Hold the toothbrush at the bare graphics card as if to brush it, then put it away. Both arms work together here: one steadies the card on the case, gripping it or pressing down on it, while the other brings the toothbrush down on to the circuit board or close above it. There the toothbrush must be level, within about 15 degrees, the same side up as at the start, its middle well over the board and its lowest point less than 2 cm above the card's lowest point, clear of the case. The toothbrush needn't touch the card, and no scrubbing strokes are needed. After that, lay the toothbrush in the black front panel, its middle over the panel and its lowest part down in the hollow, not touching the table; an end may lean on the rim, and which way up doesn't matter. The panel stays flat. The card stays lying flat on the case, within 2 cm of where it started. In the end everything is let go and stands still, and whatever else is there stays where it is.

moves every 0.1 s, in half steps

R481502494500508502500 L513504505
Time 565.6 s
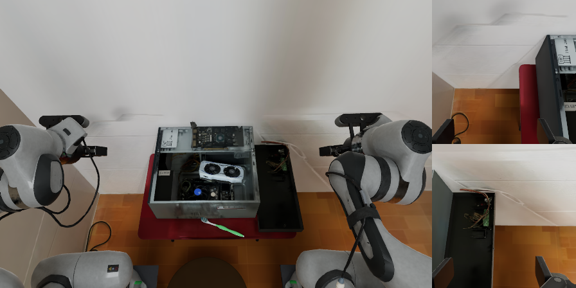C556 R595683362498589546600500503090e579637212 L395681362501587549600499500090e408639211

R462506485501516506500 L523506512496500500500
R421510471501532512489 L548514524494500501494
R385514455502546518489 L572520535492500499494
R353516436504560522480 L599524551488498499488
R338516423506568524491 L618526561486498497494
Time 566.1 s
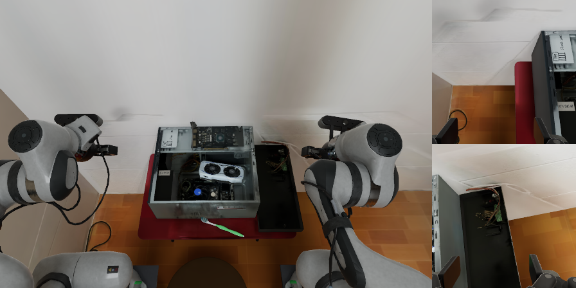C556 R577686358501590543598508479074e575642209 L403685365499589545600501500081e408634216

R331518418508572525482 L627526570484498498488
R333518417508574525491 L632526574484498496494
R338524419509576527481 L632526576482498496488
R340528423507576527490 L632526576482498496494
R342536425507574527482 L632526576482498496488
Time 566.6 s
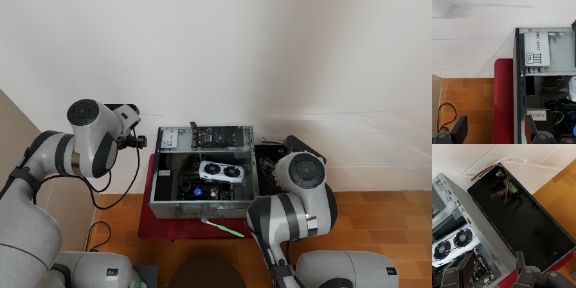C556 R544692344508590543575523438051e568657200 L425692375498593536600502500066e409621233

R342542427505574528490 L634526576483496494494
R349558428505578530482 L636526576483496494488
R355570429505580530491 L636526574483496494493
R371590434505582530491 L638526573481498494488
R384602439505584530500 L635528572481498494494
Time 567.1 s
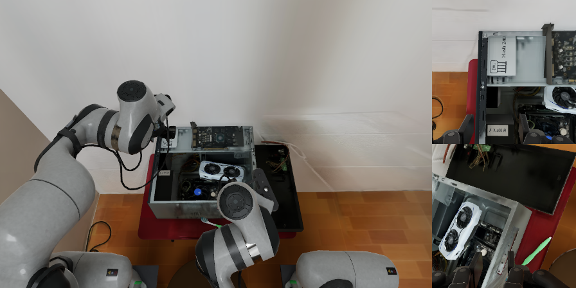C556 R515708329512592538532533411032e562665198 L448698387499596527600501500051e413613256

R403620447505586530500e461564492 L631528570482496496488
R417630452507590529500e465562493 L625528569480496498494
R438630460507584527500 L606522562482496502490
R451622468507576527500 L590518558484496503500
R466590485508560523500 L565510548488496503495
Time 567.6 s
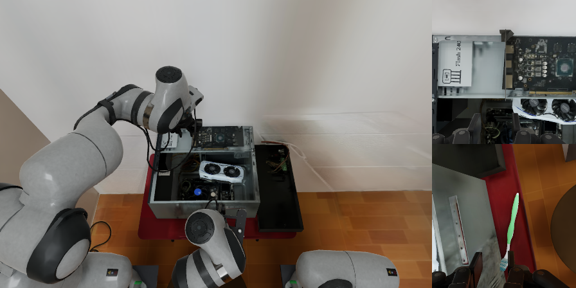C556 R501734317516594531478534408032e558672197 L469705397501599516600499501038e416611280

R480562498508546519500e490526497 L548504538492498503500
R487528507509528513500e494516499 L526496524496498504500
R489508509507516509500 L513490513499498506500
R491500507503510510500 L505488506501498506500
R490498505501506508500 L502486502501498506500
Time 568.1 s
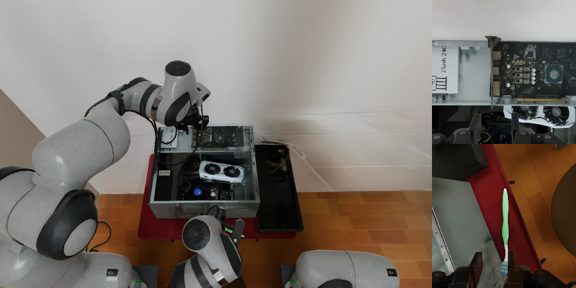C556 R500740317516593532465536413032e557675197 L474706400502599514600498501037e417612288

R492498505501506508500 L500488502501498506500
R492498505501504508500 L500490502501498506500
R494498505501504506500 L500492502
R498498504 L502496502
hold
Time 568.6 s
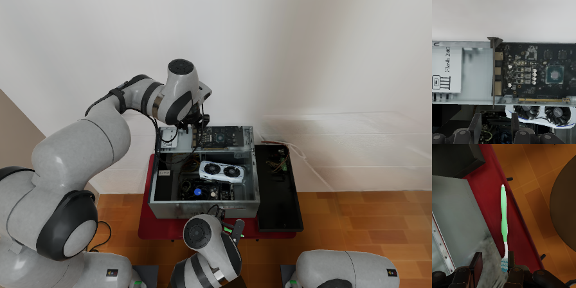C556 R498740318514594531462535414032e556675197 L474705400499599514600500502037e417612288

hold
hold
R502496500
hold
hold
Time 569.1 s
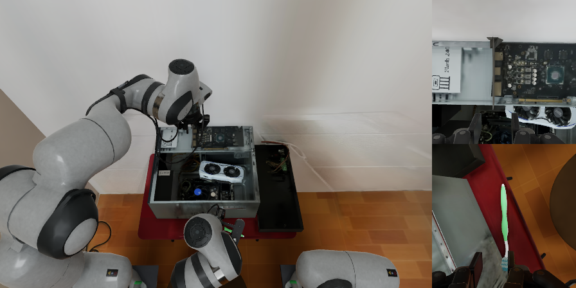C556 R498740318514594531461534414032e556675197 L474705400499599514600500502037e417613289

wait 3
R504520502 L496512504
R507538505 L493526509
R509576513502496498500 L488552517
R514606521502494498500 L484576524502502498500
R517624529502492496500e467510511 L483590528
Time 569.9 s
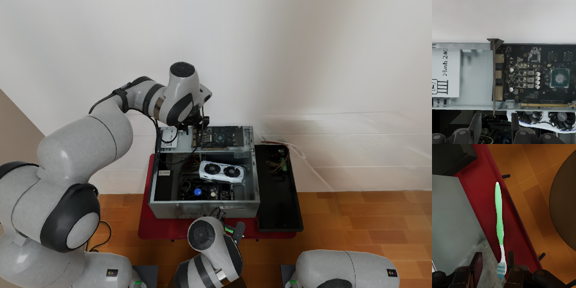C556 R499748318512594532461534415032e556676197 L474709402499599513600501501037e417613291

R519630534502492496500e453510516 L480596526
R517614533498492496500 L484584520
R513600527496494496500 L487570513
R506578518494494499500 L489552509
R497564510494494499500 L490540505
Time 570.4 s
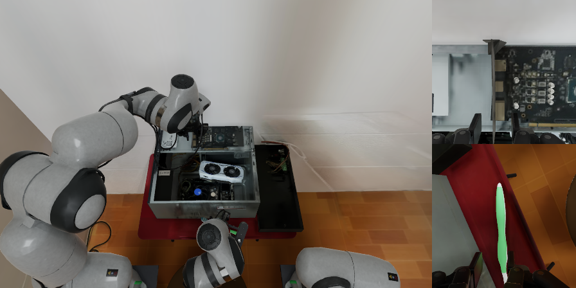C556 R504768326514593535462537415032e549682199 L472724406499599512600500501037e417616300

R490550501492494499500 L490530503
R488544497492494499500 L490526503
R487536495494494499500 L490522503
R487532493494494501500 L490520503
R489526491494494501500 L490516501
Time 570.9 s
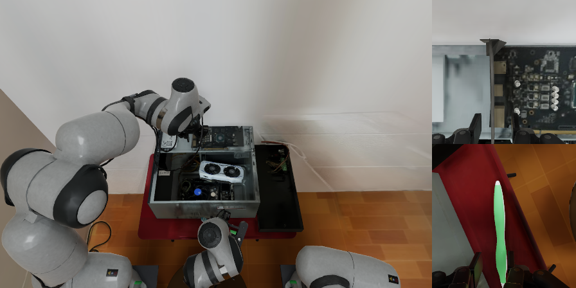C556 R504773328514593534462537415032e545683201 L472729407499599513600501500037e417616302

R489522489494494499500 L490512499
R489518489494494499500 L490508499
R487516489494494499500 L490506499
R489516489494494499500 L490506499
R489516491494494499500 L490506499
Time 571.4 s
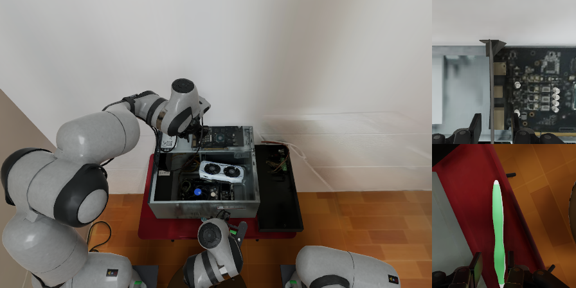C556 R504774328514593534462537415032e545683201 L472729407500599513600500501037e417617302

R491514491494494499500 L490506497
R493512493496496500500 L492502497
R495506492 L494498497
R497502492 L496494496
R499500494 L496492496
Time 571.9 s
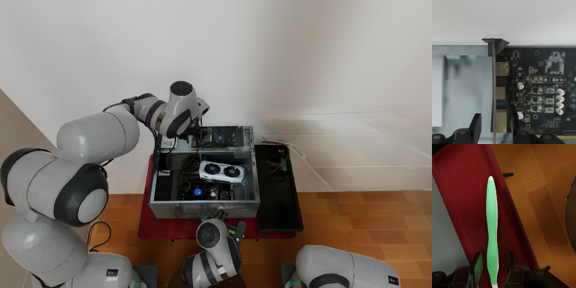C556 R502776327513594533465535413032e543682202 L472731407500599514600500501037e417616302

L496492496
L496494496
R504498502 L498496496
R504496504
R504496504
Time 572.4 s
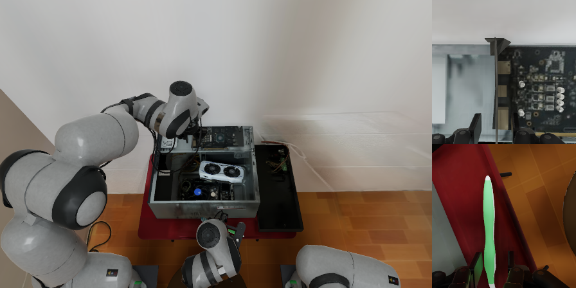C556 R502776326513594532465535413032e543681202 L471730406500599515600500501037e417616301

R504498504
R504498502
R504498502
hold
hold
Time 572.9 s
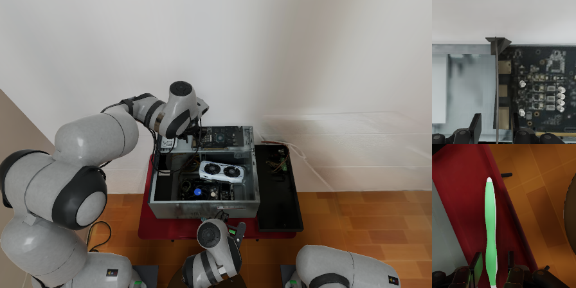C556 R503776327513594532464535413032e543681202 L471730406500599515600500501037e417616301

hold
R500500504 L502500502498502500464
R503500508 L502502502498502500464
R503502508500500500495 L502502502498502500464
R503504508500500500495 L502502502498502500481
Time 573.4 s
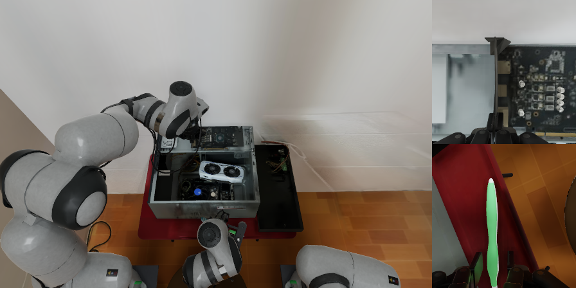C556 R503776327513594532465535413032e543681202 L471730406500599515600500501005e417616301

R501506506500500500493
R499506506
R499508506500500500495 L502504502
R499510508 L502506502
R501510508 L502506502
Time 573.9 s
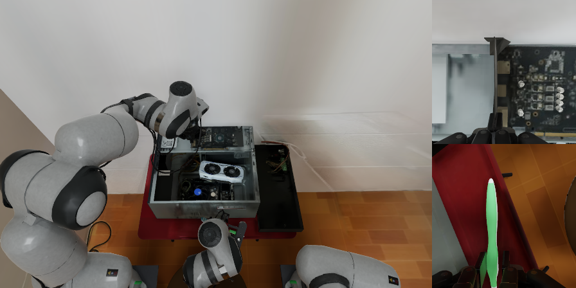C556 R503776327513594532465534413022e543681202 L471730406500599515600500501003e417616301

R501508508 L502508502
R499506508 L502510502
R499504506 L502512502
R499504506500502500478 L502512502
R499502506500502500478 L502512502
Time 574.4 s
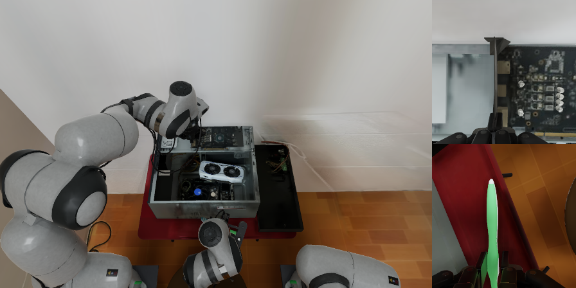C556 R504777327513594532464534413016e543681202 L471730406500599515600500501003e417616301

R497502506502500500480 L502512502
R496502502502500500488 L502512502
R494484497502500500488 L502512502
R491466491500500500488 L502512502
R486428479 L502512502
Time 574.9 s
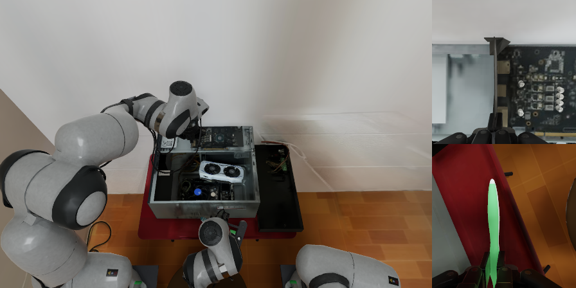C556 R503775328512594532464534413013e543680202 L471730406500599514600500501003e417616301

R485392467 L502512502
R489354451 L502512502
R494332438 L502512502
R500320434500506496490 L502512502
R502318436500506496490 L502512502
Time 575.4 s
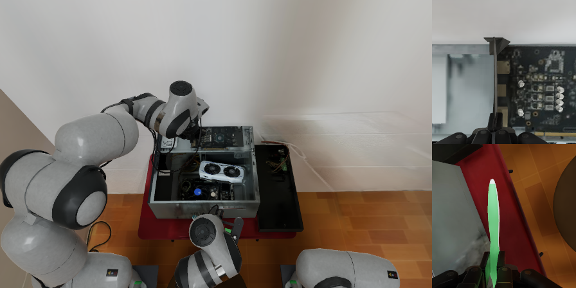C556 R497751322510594532467534412012e553675199 L471730406500599514600500500003e417616301

R511318467502508496490 L502512502
R514320501502508496490 L502512502
R528350566506498495490e472452525 L502512502
R539382619508488497490 L502512502
R553430660508478495490 L502512502
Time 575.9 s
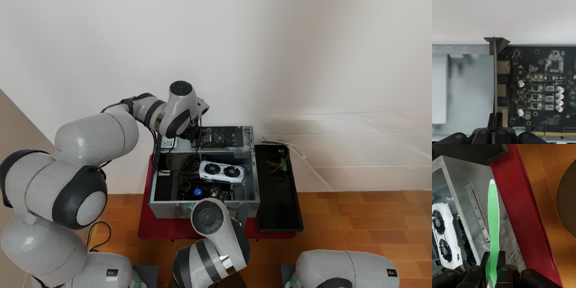C556 R498719326505593535471535411012e556666200 L471730406500599514600500500003e417616301

R559464681506474495490 L502512502
R564486687502472498490 L502512502
R555496682498470502490 L502512502
R545502677495468507490 L502512502
R535504674495466509490 L502512502
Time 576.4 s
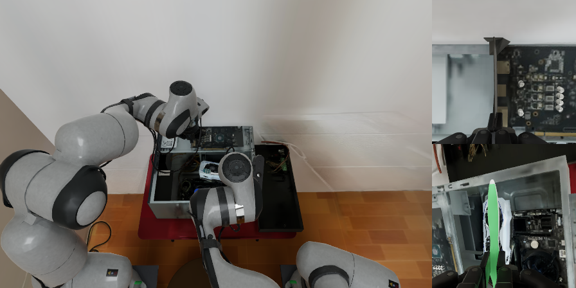C556 R511715362500591542490542410012e539652218 L471730406500599514600500500003e417616301

R525502674495466511490 L502512502
R517500677495464513490 L502512502
R501512679497466514490 L502512502
R487524678498466516490 L502512502
R462540652497476514490 L502512502
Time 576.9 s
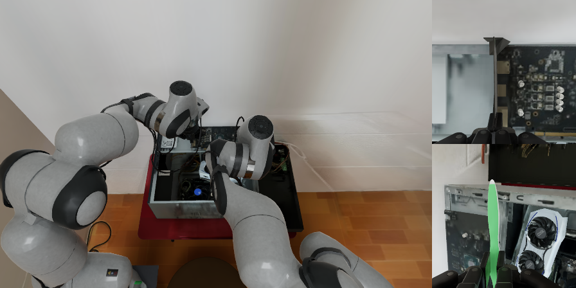C556 R519719394491590542509543410012e533631250 L471730406500599514600500500003e417616301

R441548624495484515490 L502512502
R430542587497492512490 L502512502
R431536561499496508490 L502512502
R441524540 L502512502
R452518529 L502512502
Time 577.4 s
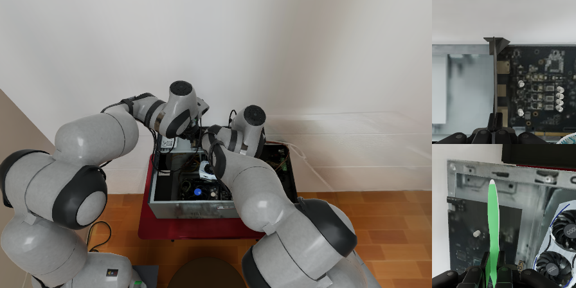C556 R511729407484591539512540409012e534627273 L471730406500599514600500500003e417616301

R462508524 L502512502
R472502525 L502512502
R482494524 L502512502
R486490521 L502512502
R490488519 L502512502
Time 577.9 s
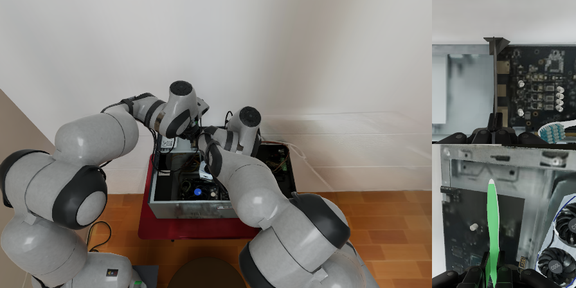C556 R508732408484591538512540409012e532627276 L471730406500599514600500500003e417616301

R490488517 L502512502
R490486517 L502512502
R490486517 L502512502
R491488515 L502512502
R497492510 L502512502
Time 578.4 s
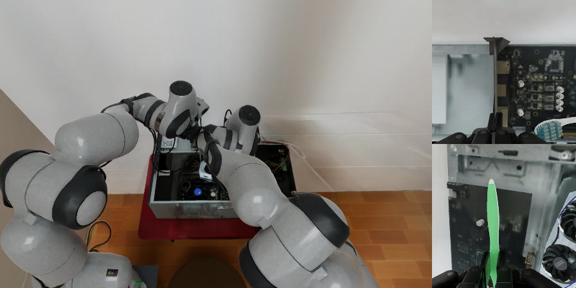C556 R506731409483590539511541410012e532628276 L471730406500599514600500500003e417616301

R501498506 L502512502
L502512502
L502512502
L502512502
L502512502
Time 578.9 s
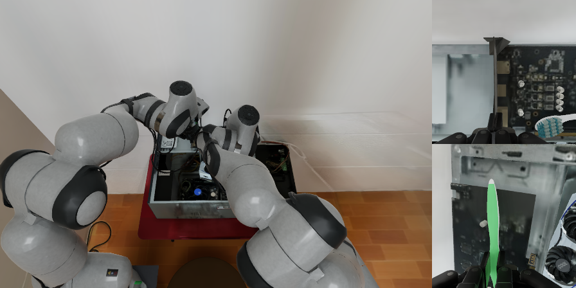C556 R507730410484590540511542410012e531628276 L471730406500599514600500500003e417616301

L502512502
L502512502
L502512502
L502512502
R513484491 L502512502
R527468483 L502512502
R561440464 L502512502
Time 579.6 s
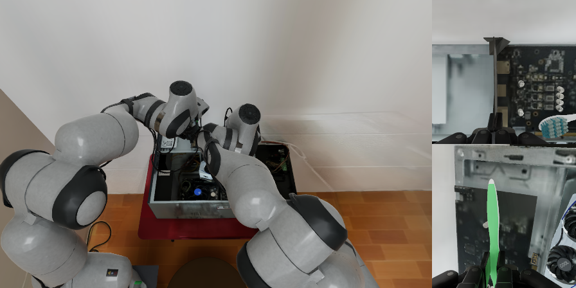C556 R508728411483590541509543410012e532628274 L471730406500599514600500500003e417616301

R589420443 L502512502
R613430421497484494490 L502510502
R623450404493470493490 L502508502
R638488386490440483490 L502508502500500500516
R649516375488418477490 L502508502500500500516
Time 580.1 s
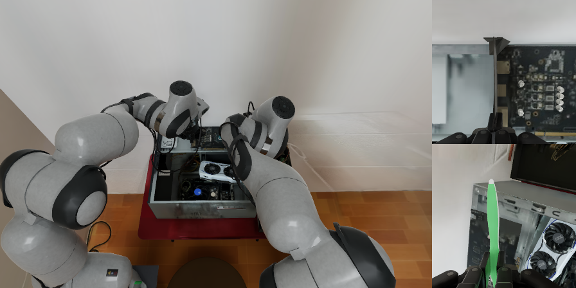C556 R524711402479589540518544412012e542622260 L471730406500599514600500500003e417616301

R662538364485404471490 L502508502500500500534
R667548358485398471490 L502502502500500500522
R661564352485396469490 L503492506502500500517
R652576349485394469490 L503484508504500500505
R629612353487404471490 L502468504
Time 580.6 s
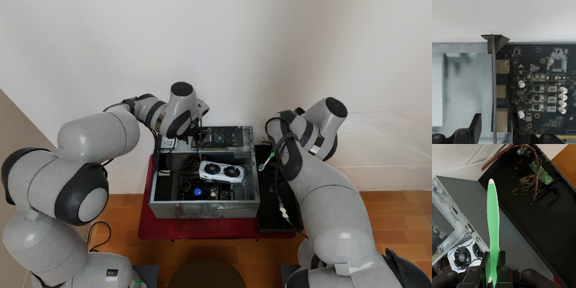C556 R554714379474594519576533444012e553619252 L471732407500599513600500500036e417617303

R607640357490414475490 L500458498
R566680373490420477490 L497432486
R536706388490424479490 L494408474
R507722407488428481490 L484390457
R486732421486430483490 L479382444
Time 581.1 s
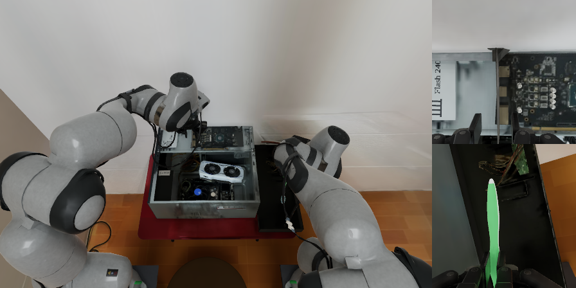C556 R565739363481598510596520482012e558617255 L470720407498599515600502499036e417615297

R476714438485448491490 L469392427
R471696449484464498490 L460404417497498494500
R472662454484478503490 L460432421497498494500
R474638458486482505490 L461454427497496494500
R478610460488484503490 L473480444497496494500
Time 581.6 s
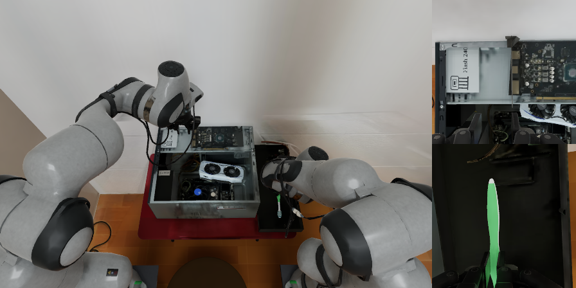C556 R562765360484598505598517494012e570612280 L465704399497599516600503499036e416611283

R480590462488484503490 L484494457497498494500
R480572464490484503490 L491502467495498492500
R483562465490484501490 L495504472495498492500
R485550465492484501490 L498504474495498492500
R486542463492486501490 L498502476497498492500
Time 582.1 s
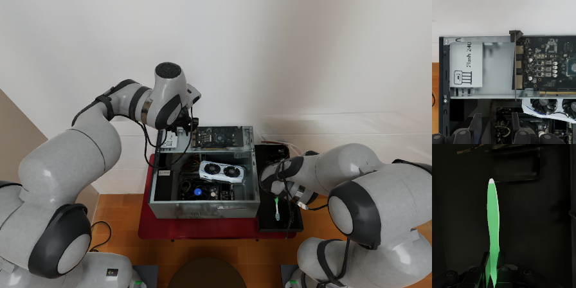C556 R561771360483598504598518495012e576613292 L464704396498599515600502500036e416611280

R486538461492488501490 L496500478497498494500
R486536461492486501490 L497496484
R486536461492486501490 L497494490
R486536461492486501490 L500496496
R488534463492488501490
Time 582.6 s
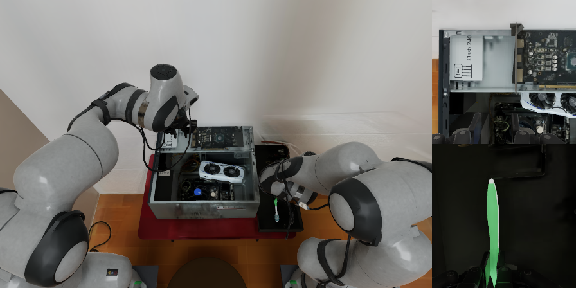C556 R560772359482598503598518496012e577613293 L463703394499599514600501500036e415611277

R493528469494492501490 L502502502
R498518478496494500490 L504504504
R501508490 L504504504
R503502494 L504502504
R500500500500500500490 L500500500
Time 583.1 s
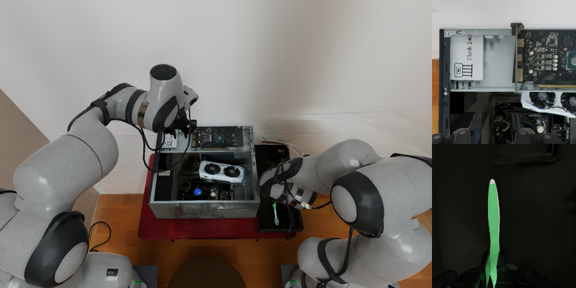C556 R559776356482598501598518499012e579614297 L463703394499599514600501500036e415611277

hold
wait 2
R500500500500500500514
R500500500500500500510
R500498500500500500515
R502496500500500500505
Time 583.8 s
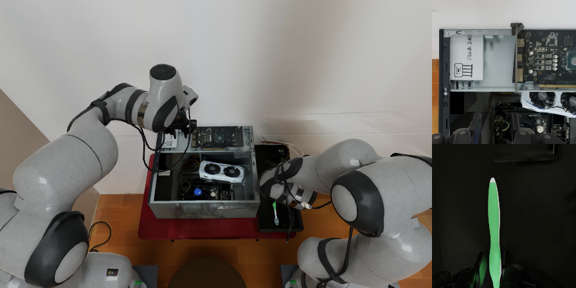C556 R559776355482598500598518499025e579614297 L463703394500599514600500500036e415611277

R504478502500500500506
R508460503
R514424503500500500506
R520386504502502498505
R525356508506504497509
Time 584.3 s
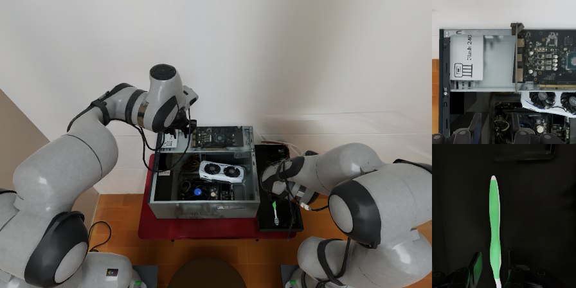C556 R560771355480598496598520500033e575613289 L463703394500599514600500500036e415611277

R529338507508504495505
R522356504510504497506
R512380501510502499500
R498420500508502501500
R492454497506502503500
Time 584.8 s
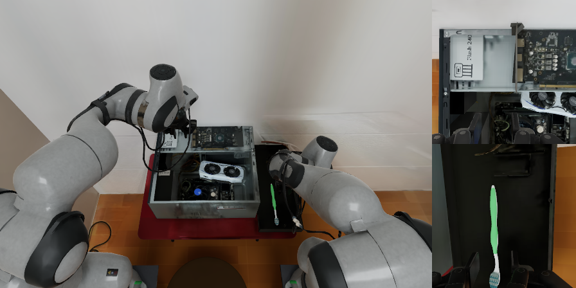C556 R566752356484599499599516500039e562613264 L463703394500599514600500500036e415611277

R487474495
R485482493503502506500
R484482496503502506500
R484480498503502506500
R484480500504502504500
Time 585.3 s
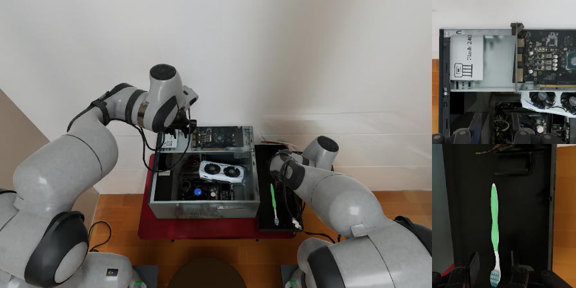C556 R565751356483598499599517500039e561614262 L463703394500599514600500500036e415611277

R488482499
R494486501
R500492498
R504498498
R504502498
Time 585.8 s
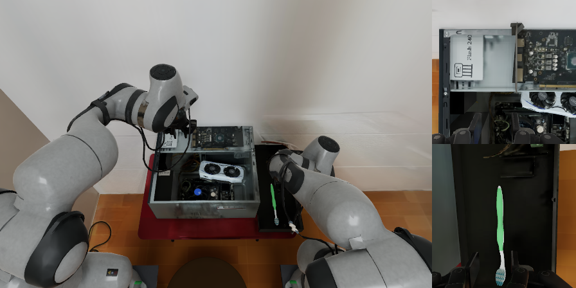C556 R564748356482598501598518500039e560615258 L463703394500599514600500500036e415611277

R500506498
R498504500
R498504502
R498502502
R498502502
R498502502
R498502502
R498502502
R498502502
R498502502
R498502502
R498502502
R498502502
R498502502
R498502502
R498502502
R498502504
R498502504
